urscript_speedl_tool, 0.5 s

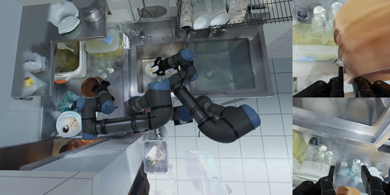R -51 1021 371, -71 70 -2, 20 18 -96, 42. L -436 939 265, -47 59 66, -86 -14 -49, 14. Camera 1660, -10 98 15, 99 10 0

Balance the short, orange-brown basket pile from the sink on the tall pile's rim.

speedl(in_tool([0.000, 0.000, 0.000, 0.00, 0.00, 0.00]), a=5) # right
rq_move(131) # right
speedl(in_tool([-0.049, 0.132, -0.051, -0.33, 0.06, -0.25]), a=5) # left
rq_move(254) # left
